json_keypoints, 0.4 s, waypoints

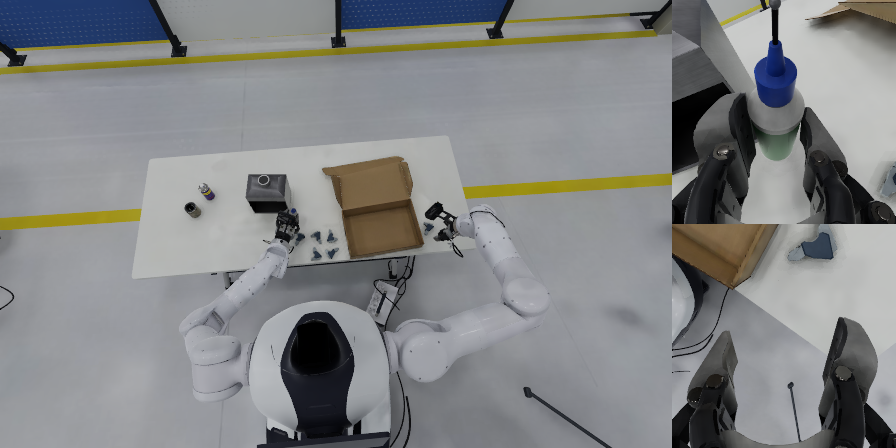R 416 -492 137, 21 18 -96, 63 -78 0, 71. L 557 96 120, 93 -30 -23, -35 -91 -23, 36. Camera 2 -45 1335, 38 -3 -93, -8 -100 -1
{"right": {"points": [391.1, -513.6, 252.0, 387.9, -457.2, 136.8, 445.0, -527.7, 136.4]}, "left": {"points": [445.9, 132.3, 147.3, 547.4, 71.2, 113.8, 566.8, 121.7, 126.7]}}

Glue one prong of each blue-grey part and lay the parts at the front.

{"right": {"points": [391.1, -513.6, 251.9, 387.6, -457.1, 136.6, 445.0, -528.0, 136.2]}, "left": {"points": [455.6, 127.4, 135.0, 558.9, 74.2, 98.0, 571.7, 114.6, 100.1]}}
